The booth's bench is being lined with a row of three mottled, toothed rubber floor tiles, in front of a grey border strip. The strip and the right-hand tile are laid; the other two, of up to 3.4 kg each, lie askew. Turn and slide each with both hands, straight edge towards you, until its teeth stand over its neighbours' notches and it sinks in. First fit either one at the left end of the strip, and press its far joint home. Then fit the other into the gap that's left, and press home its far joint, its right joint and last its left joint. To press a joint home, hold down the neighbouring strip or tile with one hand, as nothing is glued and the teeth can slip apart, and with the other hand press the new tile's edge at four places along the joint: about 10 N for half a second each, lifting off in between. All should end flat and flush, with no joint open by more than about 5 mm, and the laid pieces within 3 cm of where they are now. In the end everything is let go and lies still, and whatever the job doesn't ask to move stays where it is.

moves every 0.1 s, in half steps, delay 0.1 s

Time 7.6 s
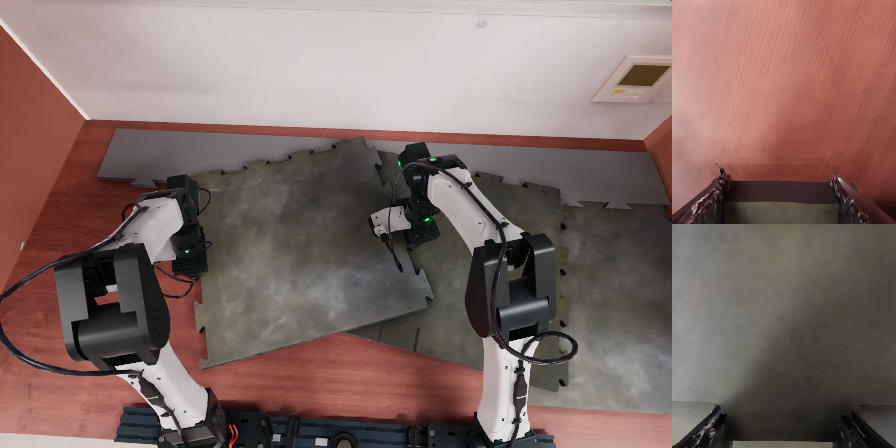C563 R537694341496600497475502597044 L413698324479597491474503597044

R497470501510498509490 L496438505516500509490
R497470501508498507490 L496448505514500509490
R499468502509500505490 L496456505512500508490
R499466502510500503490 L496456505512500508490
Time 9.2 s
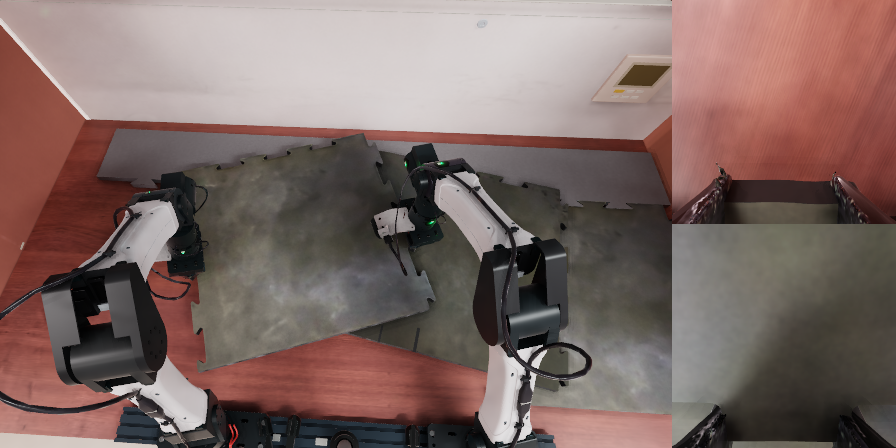C563 R537692340492600500474498597044 L414691323477597496474498596044

R496492507 L495498509
R497496501 L497502503
R496498501 L496502501
R496498499 L496502501
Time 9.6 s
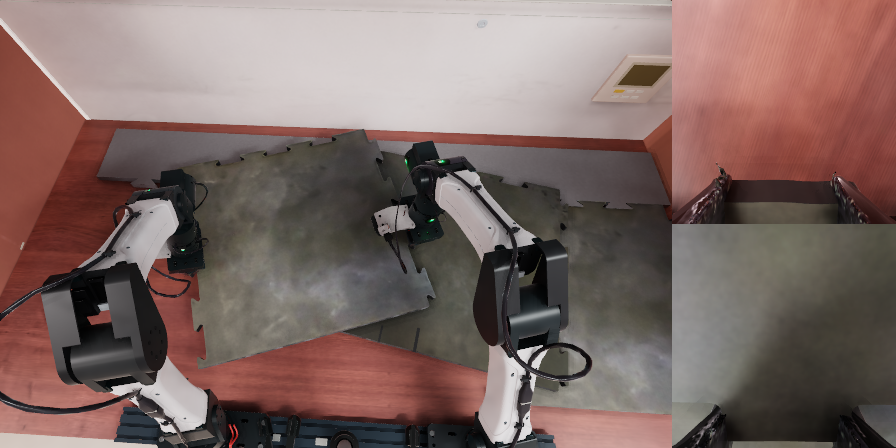C563 R537691341492600501474497597044 L414690324476597497474496596044

R496500499 L496502499
R496500499 L496502499
R496500499 L496502499
R496500499 L496502499
L496502499
L496502499
L496502499
R487496494500502500490 L485500500500502500490
R476494488 L475498500
R455492477500506500490 L452494500500506500490
R437494468499508502490 L434492498498508499490
R419500451497510501490 L415496496498510499490
R407508442495512503490 L403502495496512499490
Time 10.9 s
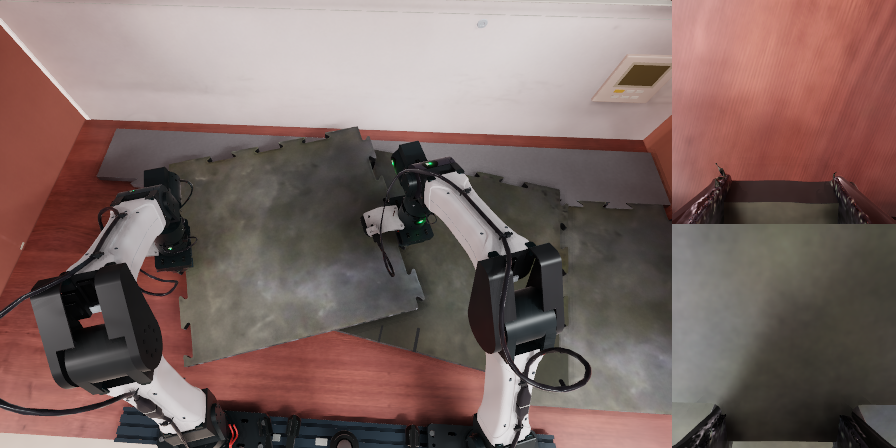C563 R528688339493600504477495597044 L404688325475597500477494597044

R402514438495514503490 L399508494494514498490
R403516436494514500490 L399512495495516496490
R405516435494514500490 L403518497494514494490
R407516437494514498490 L407518496496514492490
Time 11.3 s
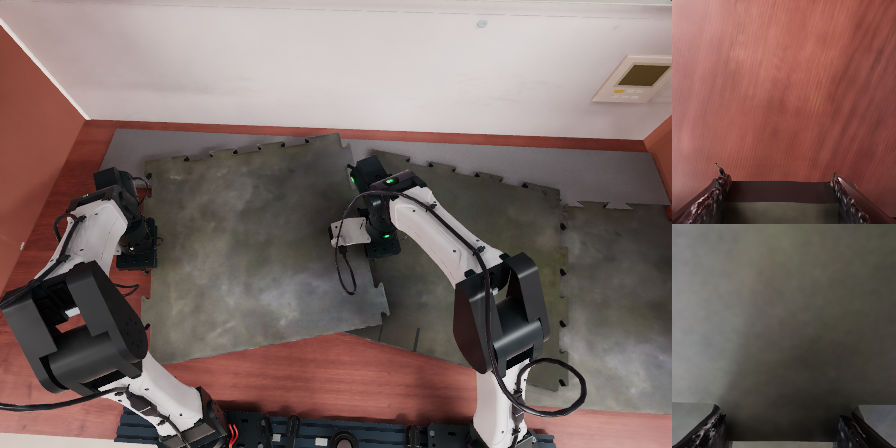C563 R510688330493600504484495599044 L386687325473596501483494598044

R408516440496514499490 L410520499497514491490
R409516444496514499490 L411522497497514489490
R407516450499512497490 L412522500499514489490
R405518455499510497490 L413524498499512489490
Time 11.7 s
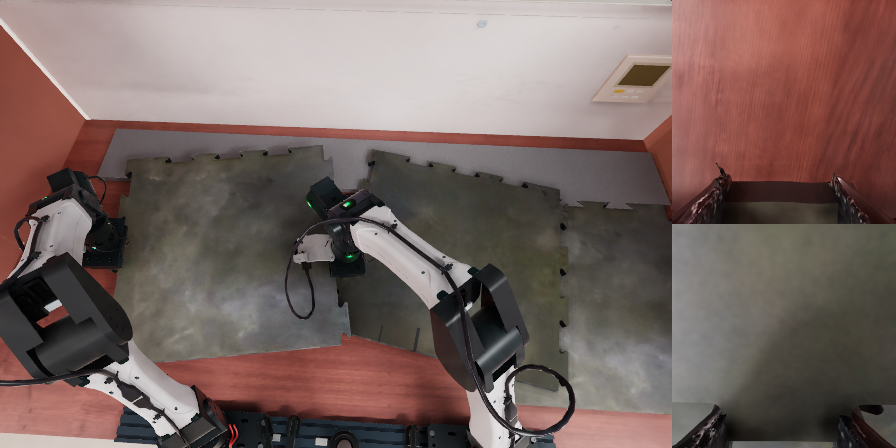C563 R495688320493600504493496600044 L370687326472596502493495600044

R401548463499508497490 L410552493499510489490
R396582463498506499490 L407582490497508489490
R397580461496506499490 L408580486495508488490
R399558460497506497490 L409562484496508486490
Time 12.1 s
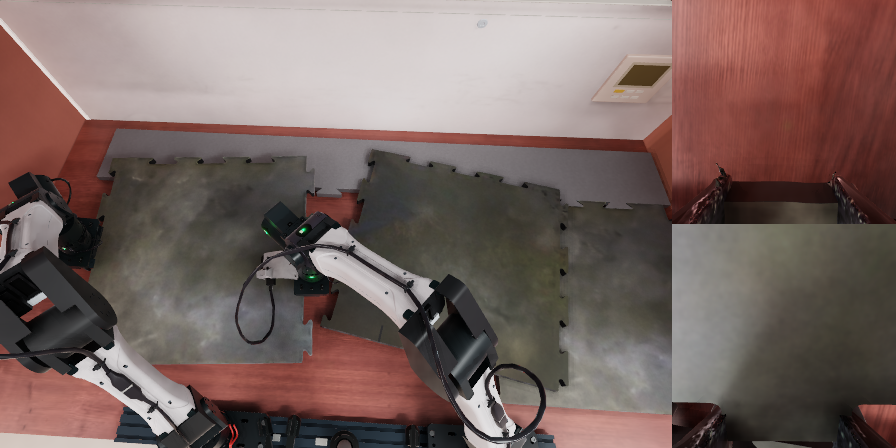C563 R478693311494600504501496600044 L354693328472596504501496600044

R407532469501504498490 L417534484500506487490
R415522476503502499490 L424518487502504488490
R433526485503500497490 L441524488504502489490
R448534492 L456536488504502487490
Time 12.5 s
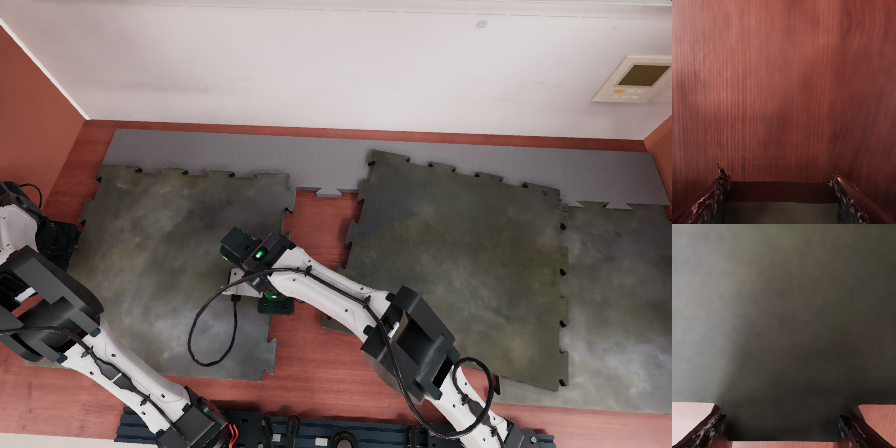C563 R463694304493600504507497600044 L340693327472596505506497600044

R465544497504496495490 L471550487502500486490
R475550500504496495490 L481554488502498486490
R487544508504494495490 L491546489502498486490
R493538517504492495490 L494538486504496487490
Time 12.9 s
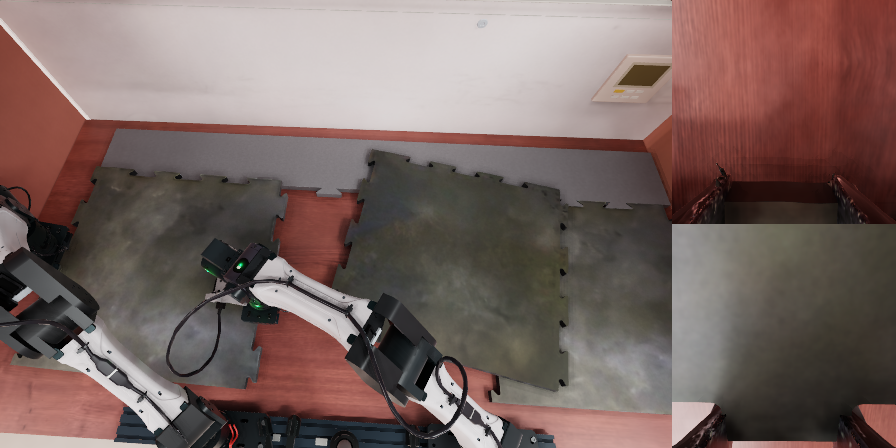C563 R458697301494600503510498600044 L336697328473596505509498600044

R497532518506492495490 L496528486504494487490
R497530518505492497490 L498526485504494487490
R498530518506492495490 L500526487504494487490
R500530519506492495490 L500526485504494487490
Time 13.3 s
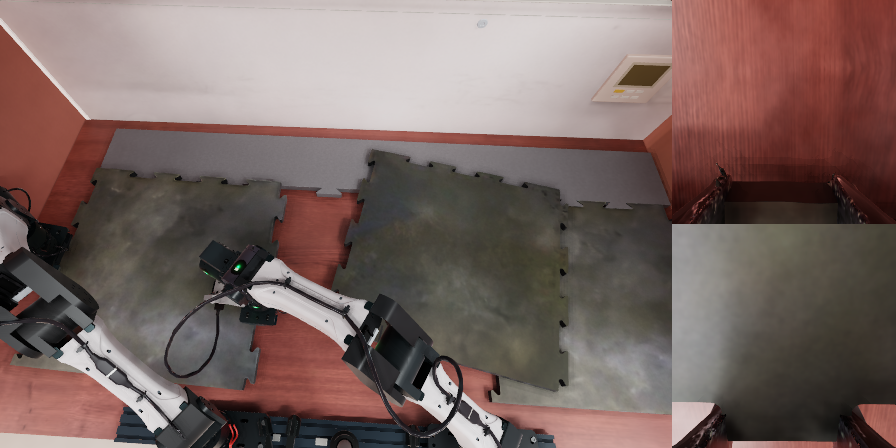C563 R457697301493600503509498600044 L336697327473596505509498600044

R503526518506492495490 L502524486504494487490
R506520514504494495490 L506520489504496489490
R507512511504496495490 L509512497502498492490
R507506511 L511504504
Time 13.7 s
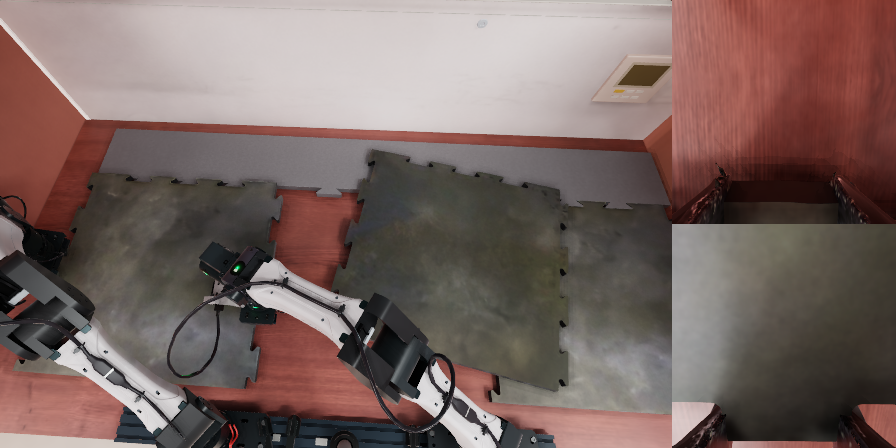C563 R456700302494600504506496600044 L334700325476597505506496600044

R508506509 L511500506
R507506504 L511500504
R504506499 L508500502
R504506499 L506500500
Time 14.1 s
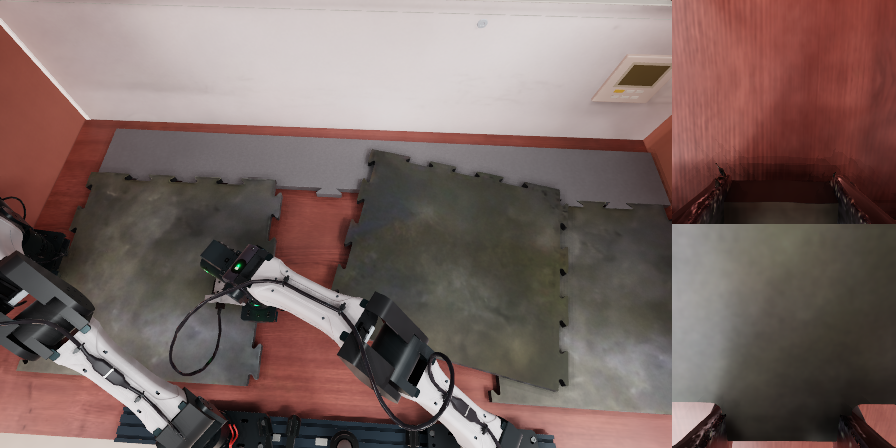C563 R457700304494600505506495600044 L334700325477597506505495600044

R504506499 L504500499
R504506499 L504500499
R504506499
R503506499
R503504499
R503504499
R503504499
R503502499
R503502499
hold
R508500496 L508500496
R511500493 L511500493
R511508491496500499490 L513508492496500499490
R511512493496500501490 L510514495494500498490
R508514496494500500490 L509518497494500498490
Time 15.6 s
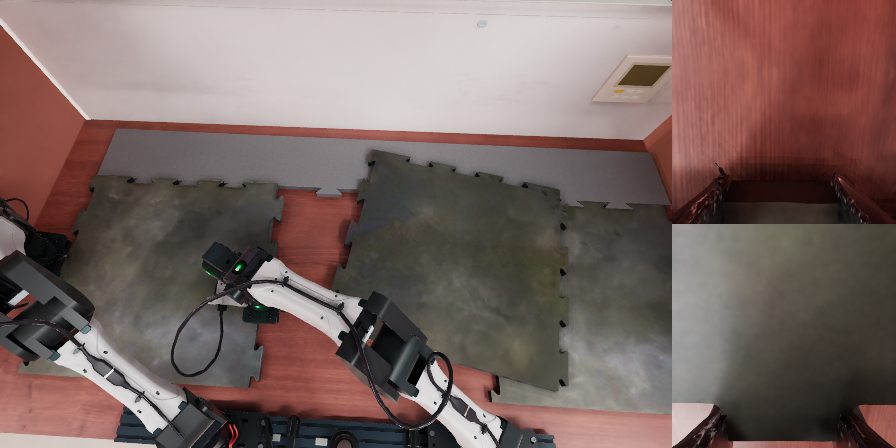C563 R458702303495600503506497600044 L335701324477597504505497600044

R508518496492500500490 L507522498492500498490
R508520496491500501490 L507526498492500498490
R506520494491500501490 L506528500490502499490
R504518495492502500490 L506526502492502498490
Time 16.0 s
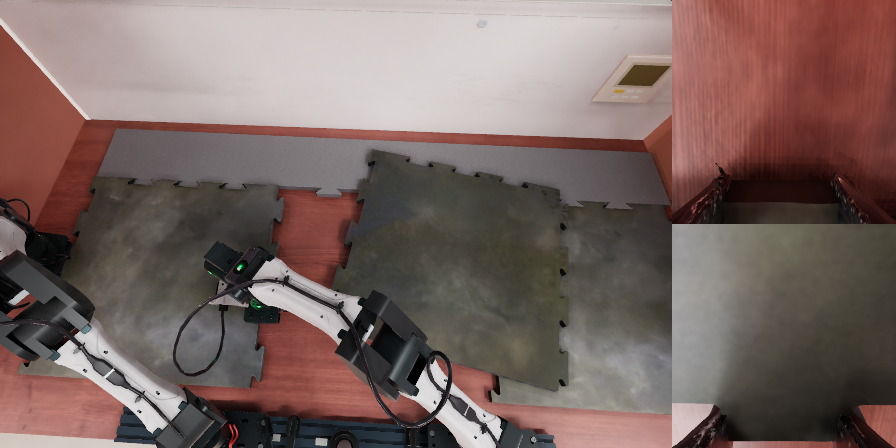C563 R458703303495600502505498600044 L335701324477597503505498600044

R503518497492502500490 L503526505492502498490
R501516498494502500490 L500524506494502498490
R498514499 L497520510
R496510501 L496516511
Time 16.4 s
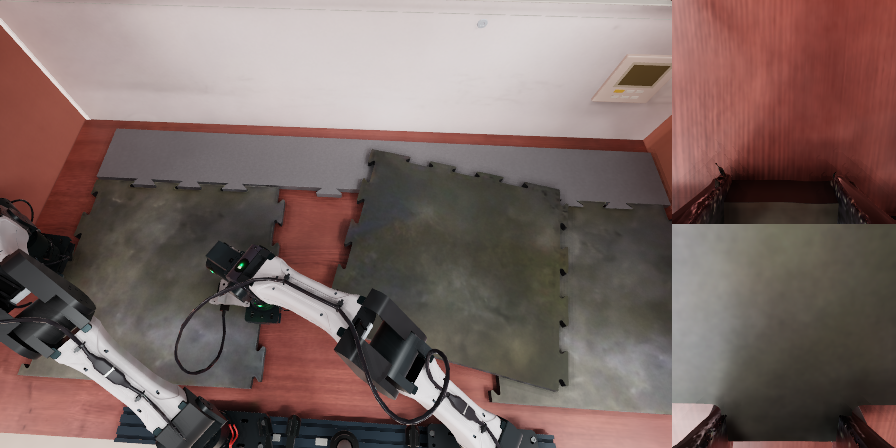C563 R458703302495600500505500600044 L336703323477597501505500600044

R495510503 L494514513
R492506504 L494510513
R492500504499502504490 L492504512499502502490
R493500502 L494504513
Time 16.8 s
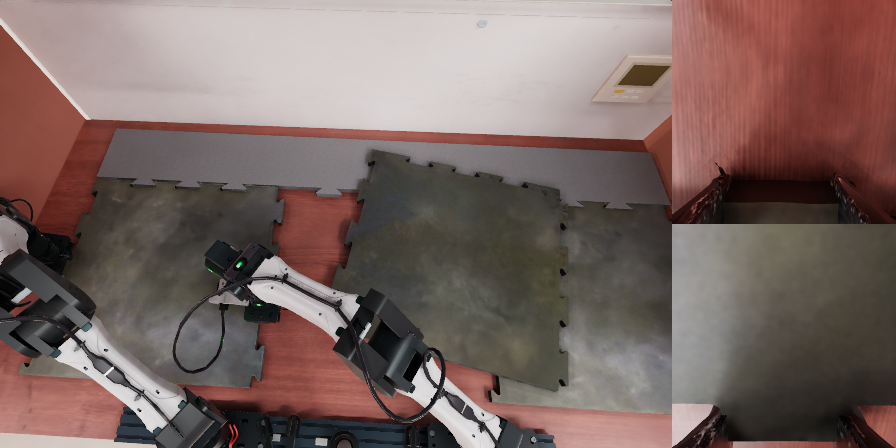C563 R458703303496600500505500600044 L335703324477597501505500600044

R496500501 L494504511
R496500501 L494506511
R496502501 L494506511
R496502501 L494504511
R496500501 L494504511
R496502501 L495504509
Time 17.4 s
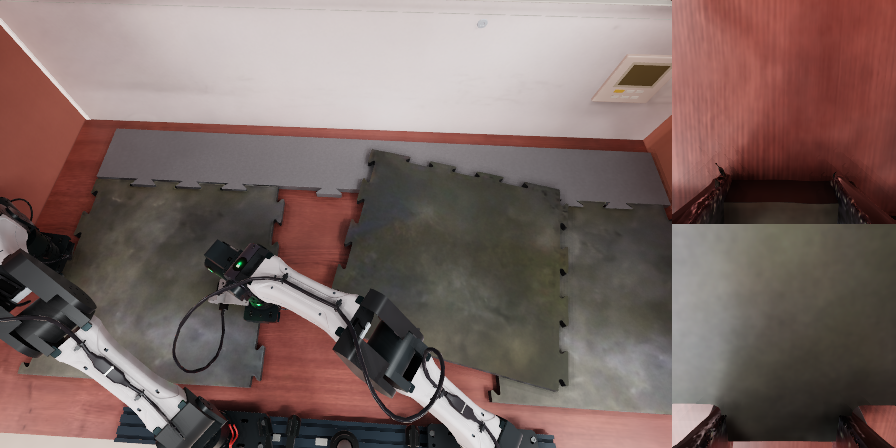C563 R458703303496600500505500600044 L335703324478598501505500600044

R496502501 L496504505
R496502499 L497506503
L497504503
L497504503
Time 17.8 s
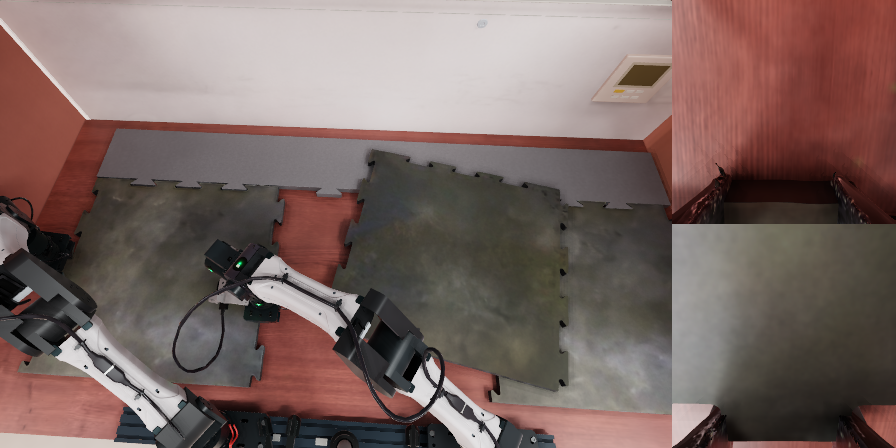C563 R458703303496600500506500600044 L335703325478598501505500600044

L499504502
L499506502
L500506500
L500504500
L500504500
L500506500
L500506500
L500504500
R499500504 L501502504
R501498511501502503490 L502502513502502501490
R500496519 L504498522504504501490
R500494525505504504490 L506496529506504502490
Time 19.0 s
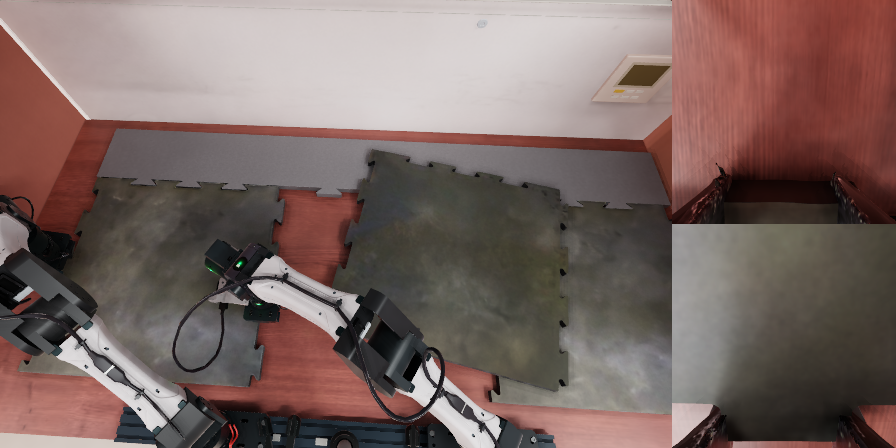C563 R458703303495600500506500600044 L335703325477597501506501600044

R500494527505504504490 L506494533508504502490
R501492532508504502490 L506492533508504500490
R501492530508504502490 L506492529508504500490
R501492530508504502490 L506492529508504500490
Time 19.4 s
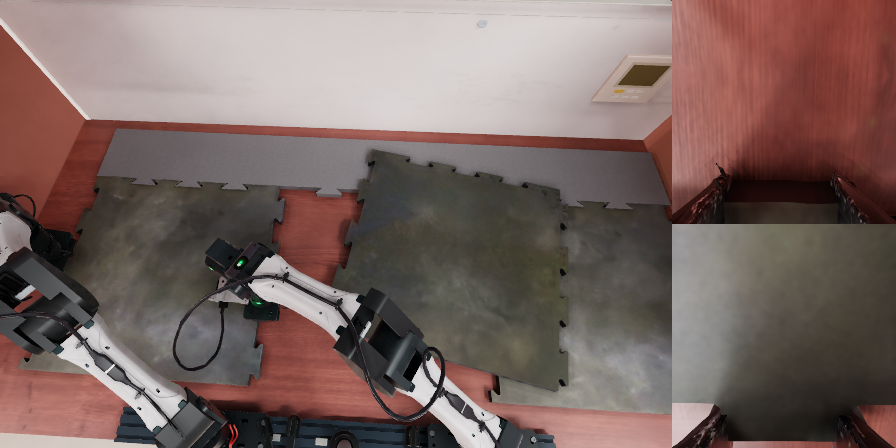C563 R457703304495600500506500600044 L335703326476597501506501600044

R500496513502500501490 L503498511503500499490
R497500495498498499490 L500504492497498497490
R497500495498498499515 L500502494499498497515
R499500497498498499515 L501502496499498497515
R500500500498500499513 L503502497499498497513
R506500494494502498500 L502510486497498495500
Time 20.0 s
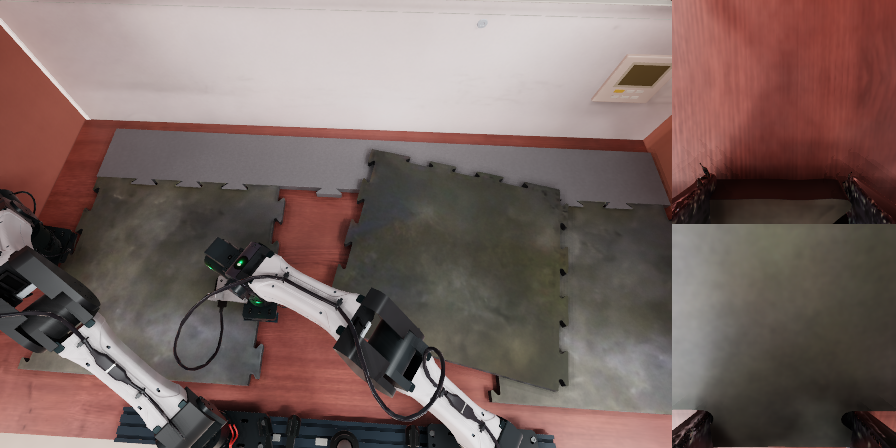C563 R457703305493600502504498600057 L335702328475597502507500600058

R506500494492504498500 L502510486498498493500
R507500492492504498500 L505510485498498493500
R505488491492504498500 L502498486498498493500
R506482489492502498500 L502486486497498495500
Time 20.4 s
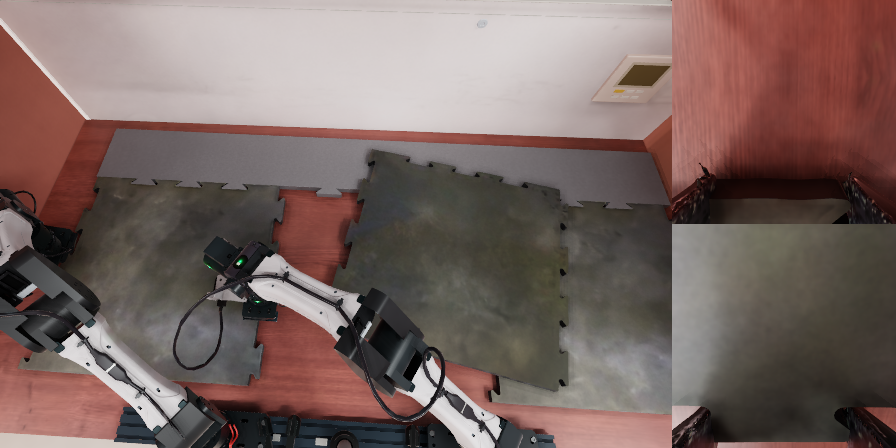C563 R456702305493600503504497600057 L335702328476597502507500600058

R504468493494502498500 L498468487
R505458491494502498500 L497454489
R508452502496504501460 L497448495500498500460
R511450512496504501460 L498450499500500500460
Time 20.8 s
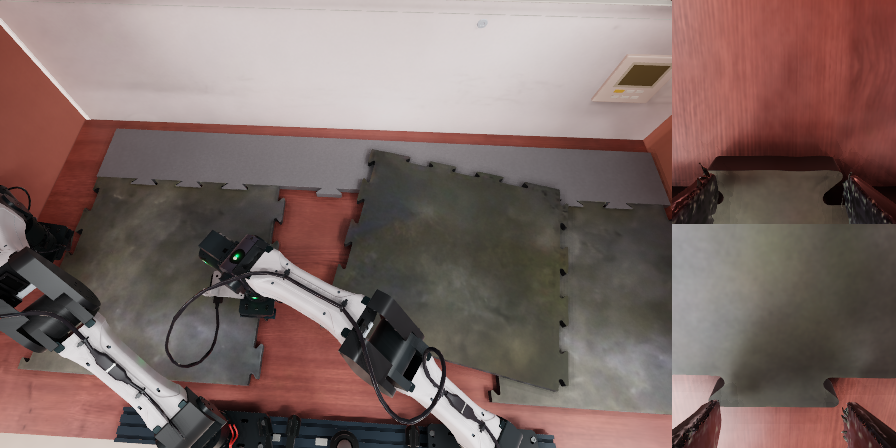C563 R456695305493600503504498600036 L336696328477597501507500600037

R525450548501520509464 L511450524503516505464
R538452587507538519482 L520450550505532510481
R556460620511552526500 L535456574506548514500
R569454633511562531500 L539448590509558518500
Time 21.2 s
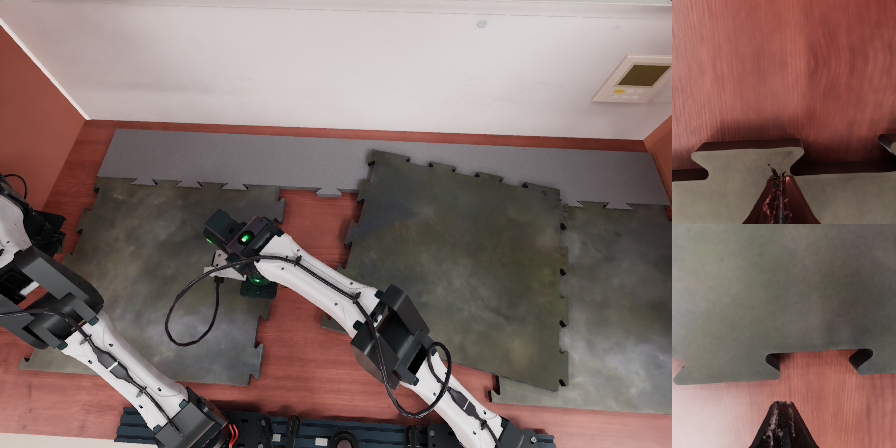C563 R459689319485598510518493598000 L338691336474596507518498598000

R569460635513564533500 L542450593509562519500
R569474628511564533500 L543450591509564519500
R568494624509564532500 L540456592510564522500
R569504622506564533500 L540462592510566522500
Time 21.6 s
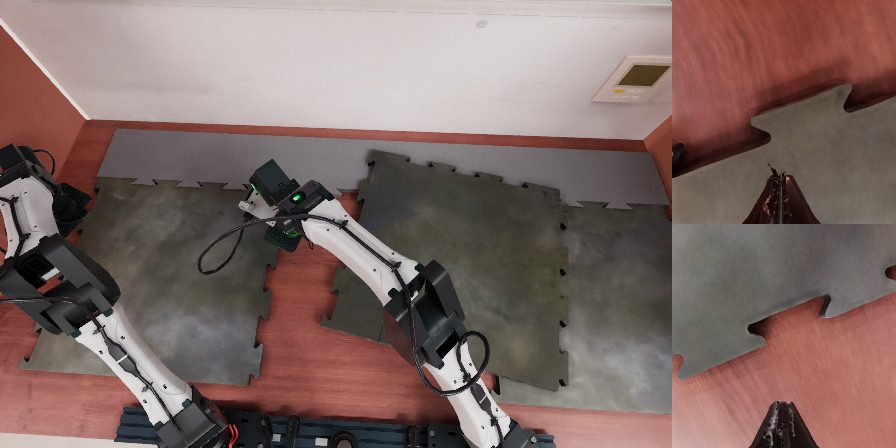C563 R468683347472591531551487585000 L345689354470593522548495588000

R568514624506566533500 L543478591508566521500
R567528626506566533500 L543494591506566521500
R563558614501562532500 L537516583505562518500
R557586604498558527500 L534542573503560518500
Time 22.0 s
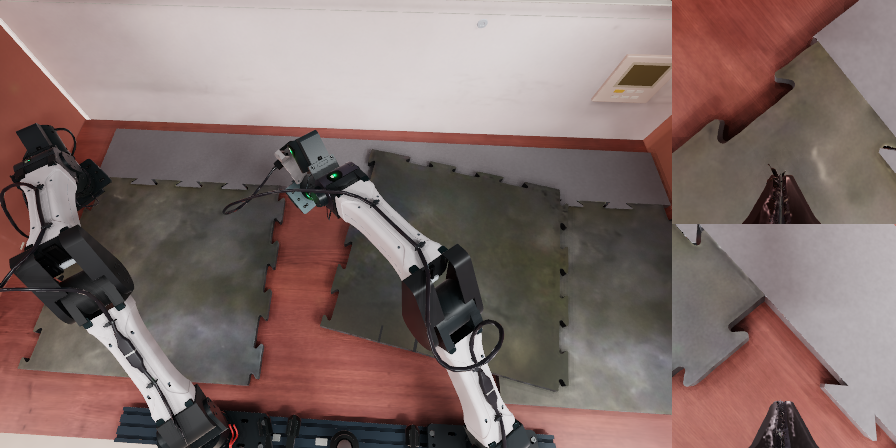C563 R477679371466578553578492562000 L352684372468586540574496567000

R548596582493542517500 L525566546494542511500
R540586565491528510500 L521572527492528504500
R527570546494516506500 L513566512491516501500
R520564531494510505500 L504550508496510501500
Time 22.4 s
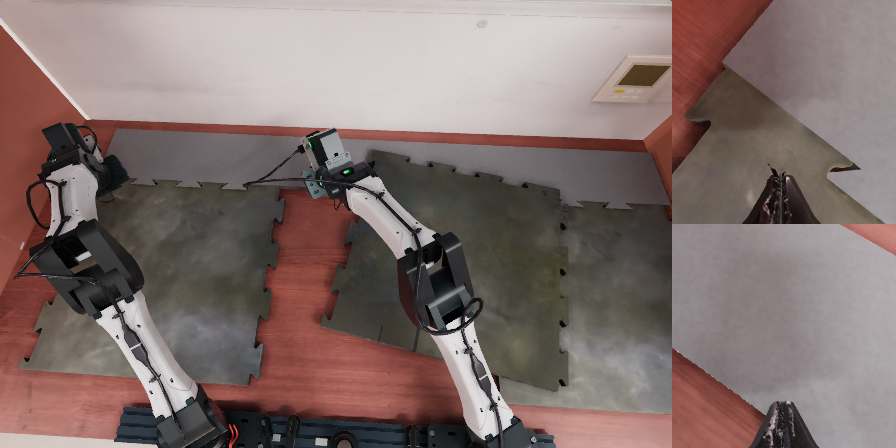C563 R484691384470576558587498549000 L356694379472585545584499554000

R512558514493506502500 L497532503497506501500
R505556504491504501500 L496526499
R504544499493502502500 L497522495
R504536499493502502500 L498520493
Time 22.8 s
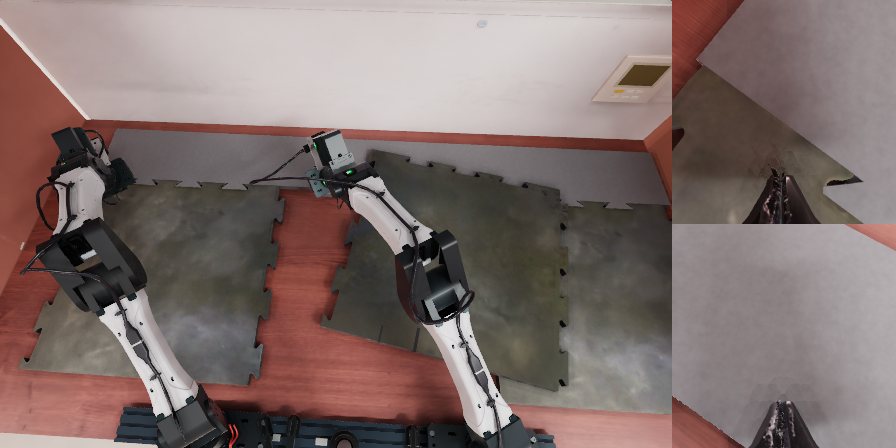C563 R484695386470575559588498547000 L356696381472584546585499553000

R506534495493502502500 L499520491
R506534494491504501500 L499520491494504500500
R508536494492504500500 L499520491494504500500
R509538492490504499500 L499520491
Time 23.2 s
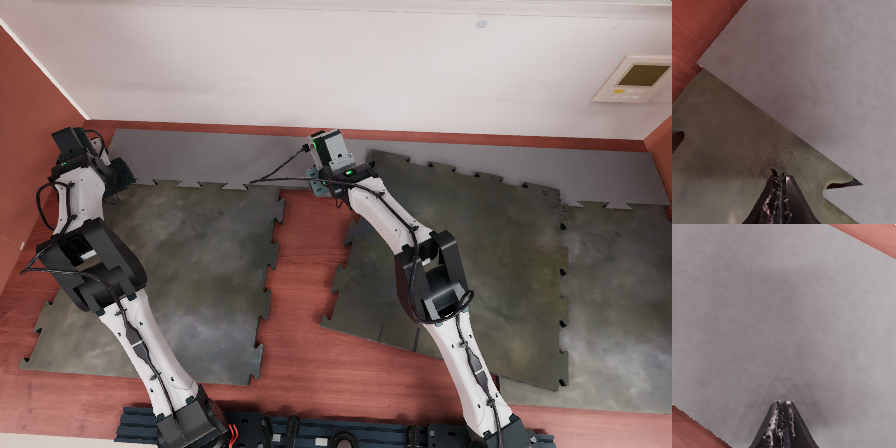C563 R484694387470574560588498547000 L356697381472584546585500553000

R506536494490502499500 L499516491
R506530494492502500500 L498510493
R503512499 L498506493
L498506493
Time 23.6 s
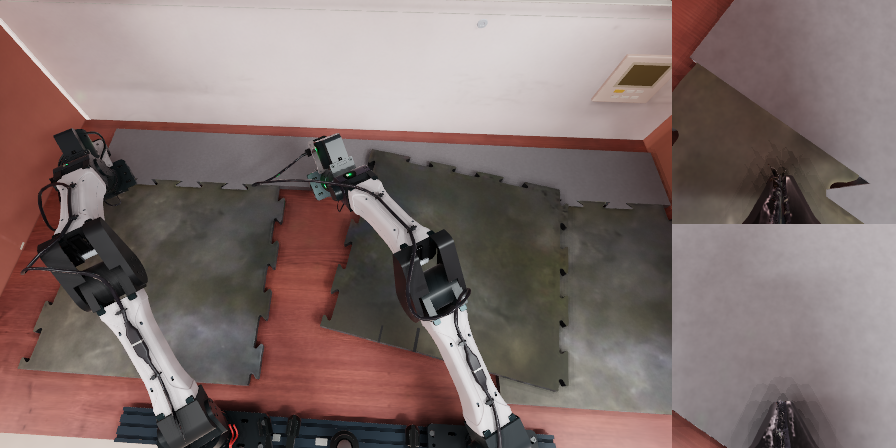C563 R485699386471577557589499546000 L356698380472585545586501551000

L499506496
L501506496
L501504496
L501504498
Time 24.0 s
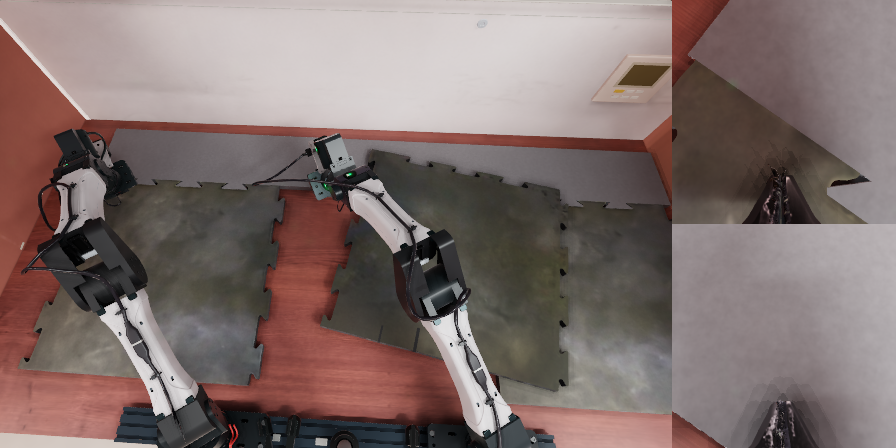C563 R485699386471577557589499546000 L356698380473585545586501551000

L501504498
L501504498
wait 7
R500512500 L501508498
R500526500 L501512498
R507552485493500496500 L500516500
R514580469484500491500 L499518502
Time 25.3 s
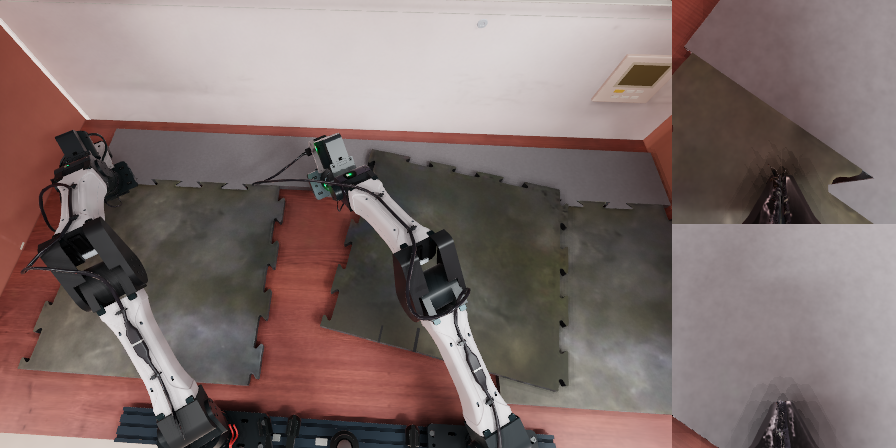C563 R485699387470576558589500546000 L356699380473585545586501551000

R521612454474500488500 L507536492495498496500
R529644442467500483500 L513556479490498493500
R526642443467500483500 L526610456476498484500
R526638445467500483500 L537664434463500478500
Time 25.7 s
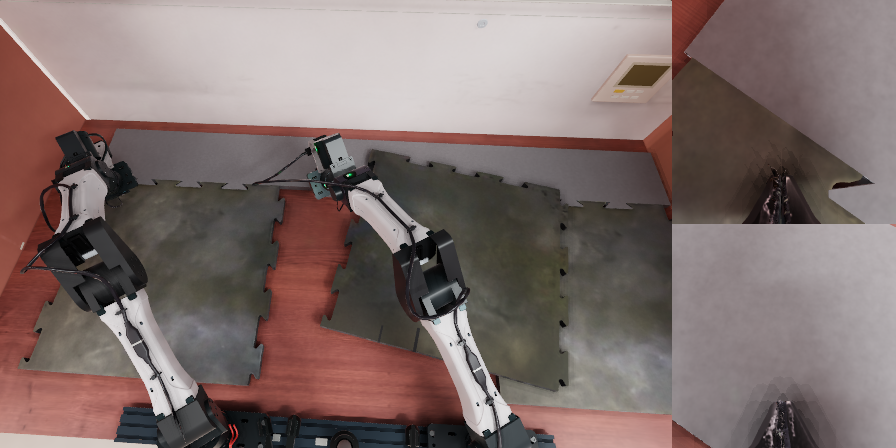C563 R485699387470576558589500546000 L356699380472585545586501551000

R526638445469500484500 L536658438465500478500
R525636447469500484500 L536654440467500479500
R526638445469500484500 L536654440467500479500
R526638445469500484500 L536654440467500479500
R526638445469500484500 L535652442467500479500
R526638445469500484500 L535652442467500479500
R526638445469500484500 L520586469483498488500
R526638445469500484500 L503516497499498497500
R526636445469500484500 L511476497497500497500
R526638445469500484500 L520440498497502497500
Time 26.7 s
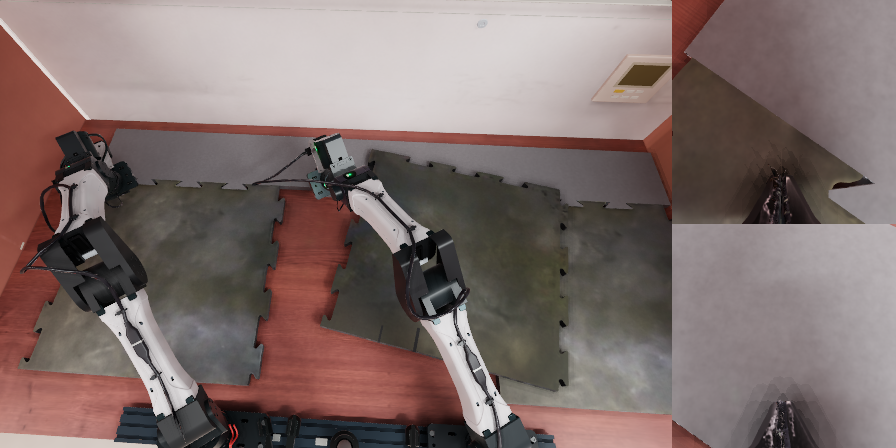C563 R485699387470576558589500546000 L356699380473585545586501551000

R526638445469500484500 L580432498485512493500
R526638445469500484500 L636426509482522490500
R526638445469500484500 L657442520485526493500
R526638445469500484500 L654458530492526493500
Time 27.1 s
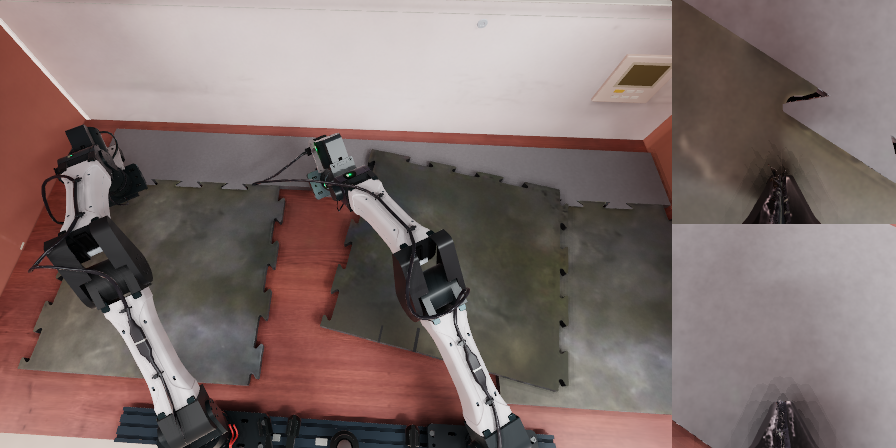C563 R485699387470576558589500546000 L374699375484594529590502543000

R526638445469500484500 L591482522501516498500
R526638445469500484500 L535502509504504499500
R526638445469500484500 L509524492501500498500
R526638445469500484500 L507546479494498494500
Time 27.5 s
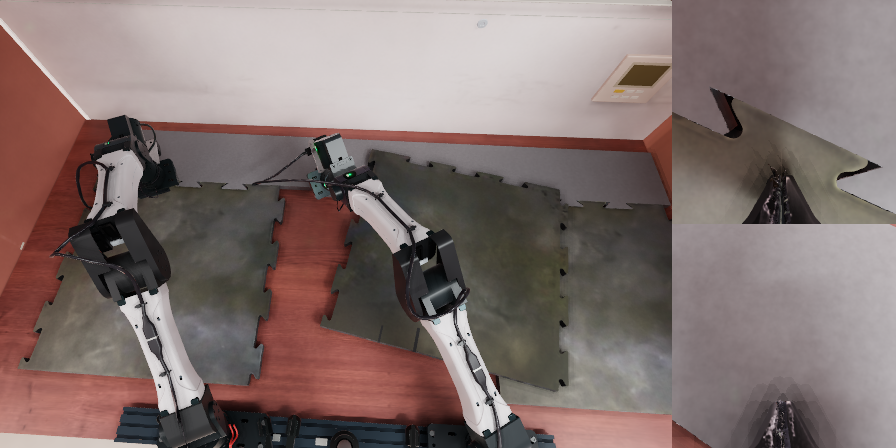C563 R485699387470576558589500546000 L385699378487595530593502536000

R526638445469500484500 L514588461480498490500
R526638445469500484500 L523632440467498483500
R526638445469500484500 L522630442469498486500
R526638445469500484500 L522626444471498487500
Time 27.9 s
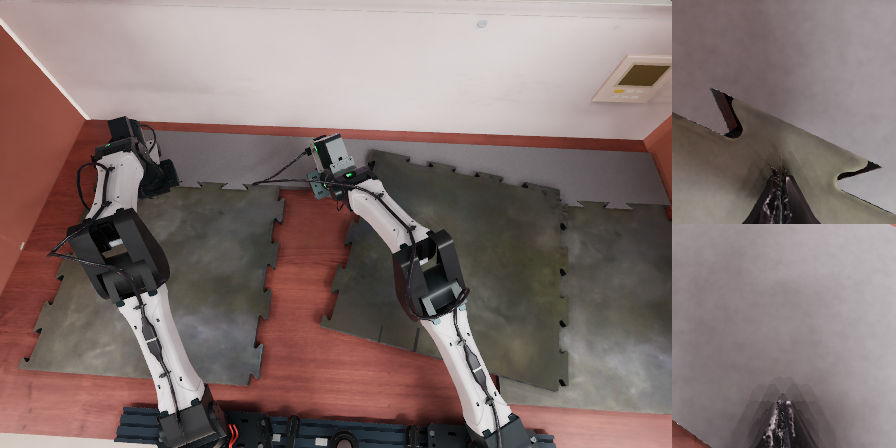C563 R485699387470576558589500546000 L385699378487594530593502536000

R526638445469500484500 L522624444471498487500
R526638445469500484500 L521622446471498487500
R526638445469500484500 L521622446471498487500
R526638445469500484500 L521622446471498487500
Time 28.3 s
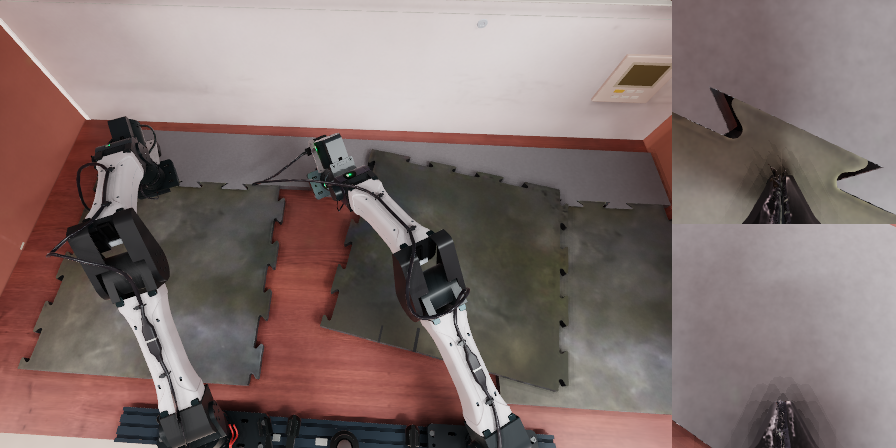C563 R485699387470576558589500546000 L385699378486594530593502536000

R526638445469500484500 L511566472486498491500
R526636445469500484500 L501510498501498498500
R526638445469500484500 L509476497499500497500
R526638445469500484500 L520438498497502497500
R526636445469500484500 L586430500491516495500
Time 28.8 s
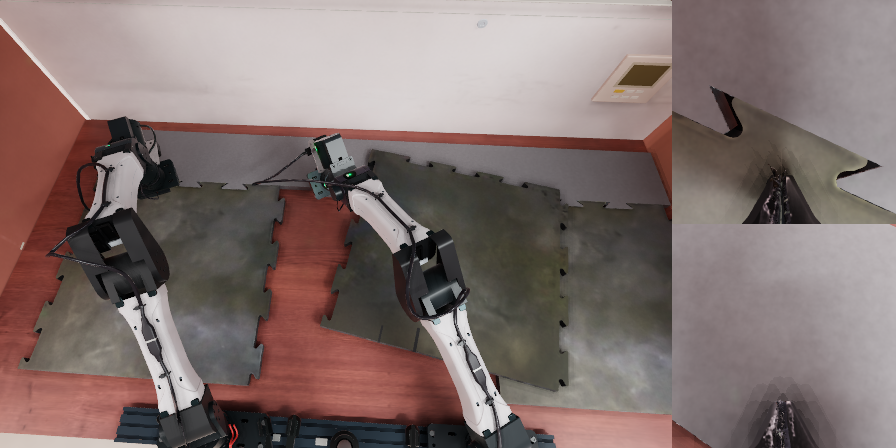C563 R485699387470576558589500546000 L387699374489596524593502536000

R526638445469500484500 L641424519495526496500
R526638445469500484500 L669458522493532496500
R526638445469500484500 L661472528499530497500
R526638445469500484500 L587494523506516500500
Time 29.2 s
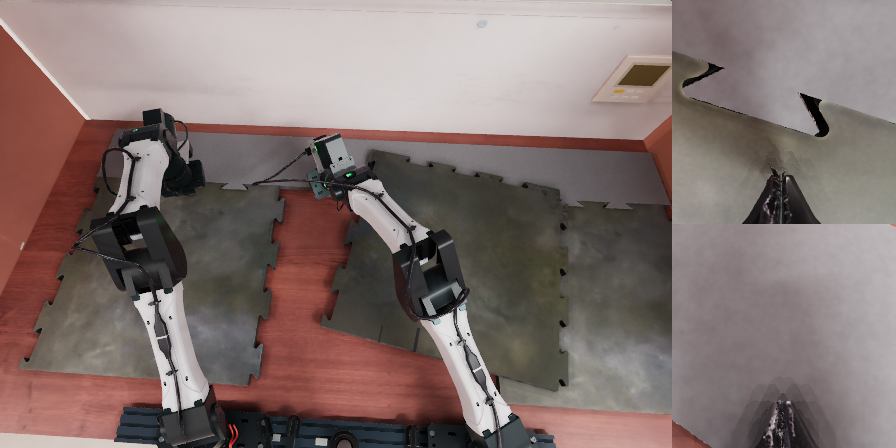C563 R485699387470576558589500546000 L412697375496599516598501518000

R526638445469500484500 L527516513508504500500
R526638445469500484500 L488532492500496500500
R526638445469500484500 L481540479494494500500
R526638445469500484500 L485576460482494498500
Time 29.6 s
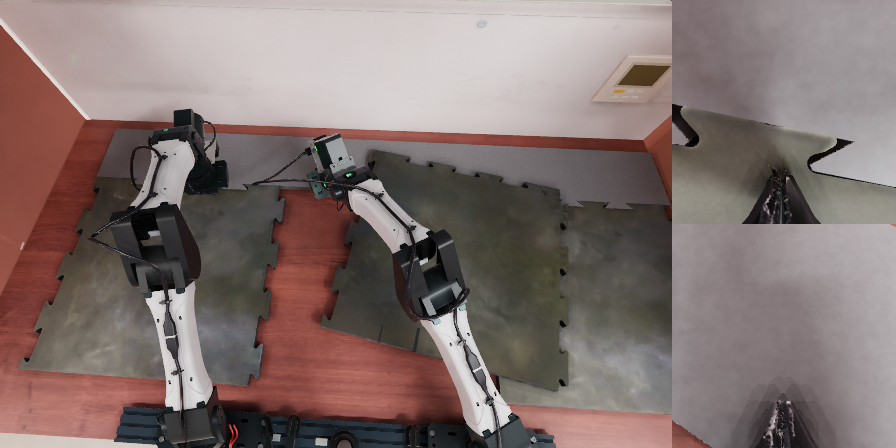C563 R485699387470576558589500546000 L418700376497598518599500514000

R526636445469500484500 L489612440470494497500
R526636445469500484500 L489610442470494497500
R526638445469500484500 L488608444470494497500
R526638445469500484500 L488604446471494497500
